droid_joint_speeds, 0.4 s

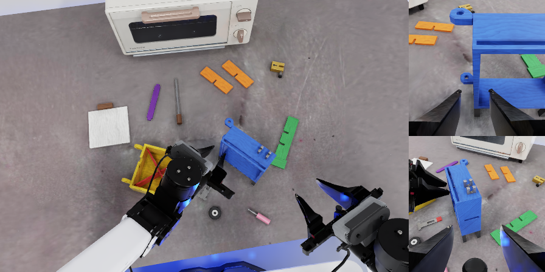R joints 26 28 30 -28 0 -1, 225 -198 190, 79 38 -47, 43 -90 0, 48. L joints -44 104 54 19 1 0, 350 -43 93, 61 -61 -51, -71 -71 0, 29. Camera 153 10 764, 34 -4 -94, -14 -99 0

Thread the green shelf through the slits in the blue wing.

[0.00, 0.00, 0.00, 0.00, 0.00, 0.00, 0.46, 0.00, 0.01, 0.00, 0.01, 0.01, 0.00, 0.68]
